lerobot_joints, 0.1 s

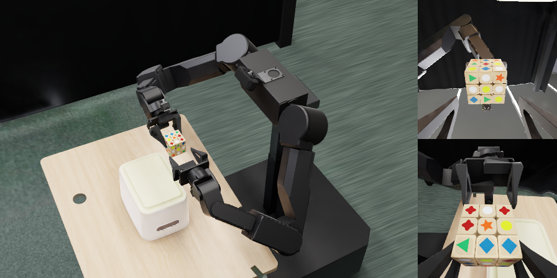R joints -54 33 42 -109 -86 29 61, 476 -12 287, -1 91 -42, 100 1 0, 56. L joints 34 -31 -23 104 -97 46 48, 479 59 287, 1 -100 -1, 100 1 1, 75. Torso joints 157. Base. Camera 1050 1300 1799, -33 -61 -73, -88 48 0
{"right_j1.pos": -53.6, "right_j2.pos": 33.0, "right_j3.pos": 42.4, "right_j4.pos": -109.3, "right_j5.pos": -85.7, "right_j6.pos": 28.7, "right_j7.pos": 61.4, "right_grip.pos": 56, "left_j1.pos": 34.1, "left_j2.pos": -31.1, "left_j3.pos": -23.4, "left_j4.pos": 104.3, "left_j5.pos": -96.5, "left_j6.pos": 46.5, "left_j7.pos": 47.6, "left_grip.pos": 75, "t1.pos": 157.3, "forward.pos": 0.0, "left.pos": 0.0, "turn_left.pos": 0.0}

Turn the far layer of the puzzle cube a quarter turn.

{"right_j1.pos": -53.6, "right_j2.pos": 33.0, "right_j3.pos": 42.4, "right_j4.pos": -109.3, "right_j5.pos": -85.7, "right_j6.pos": 28.7, "right_j7.pos": 61.4, "right_grip.pos": 42, "left_j1.pos": 34.1, "left_j2.pos": -28.5, "left_j3.pos": -24.3, "left_j4.pos": 105.1, "left_j5.pos": -98.7, "left_j6.pos": 44.8, "left_j7.pos": 47.6, "left_grip.pos": 76, "t1.pos": 157.3, "forward.pos": 0.0, "left.pos": 0.0, "turn_left.pos": 0.0}
